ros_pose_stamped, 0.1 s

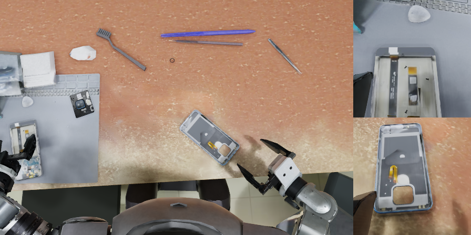R 143 -185 90, 58 62 -53, 72 -69 -1, 81. L 164 417 71, 78 12 -61, 19 -98 4, 81. Camera 139 -4 703, 15 1 -99, 2 -100 -1
right_pose: {position: {x: 0.1429, y: -0.1853, z: 0.0899}, orientation: {x: -0.806, y: -0.339, z: -0.445, w: 0.195}}
right_gripper: {position: 0.0814}
left_pose: {position: {x: 0.1638, y: 0.4166, z: 0.0713}, orientation: {x: -0.893, y: -0.093, z: -0.439, w: 0.024}}
left_gripper: {position: 0.0814}

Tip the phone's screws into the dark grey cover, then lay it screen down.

right_pose: {position: {x: 0.1418, y: -0.1882, z: 0.0900}, orientation: {x: -0.809, y: -0.335, z: -0.444, w: 0.191}}
left_pose: {position: {x: 0.1566, y: 0.4209, z: 0.0709}, orientation: {x: -0.890, y: -0.094, z: -0.444, w: 0.039}}
